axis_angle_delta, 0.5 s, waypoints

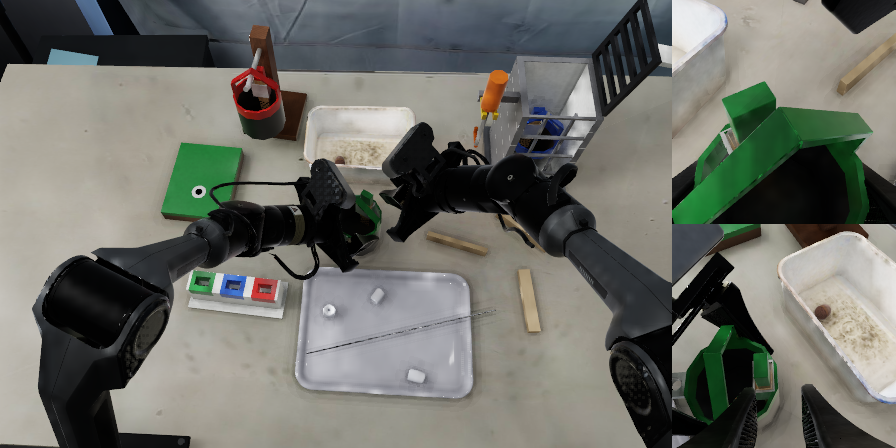R 404 -39 141, 39 59 -71, 85 -53 3, 23. L 393 13 58, 39 -67 -63, -87 -50 -1, 74. Camera -3 4 850, 44 5 -90, 5 -100 -3

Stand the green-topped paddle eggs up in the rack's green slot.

right position: 0.1 1.8 -2.1; rotation: 0.38 0.59 0.71 2.3; gripper: 2.4
left position: 0.0 0.0 0.0; gripper: 4.9
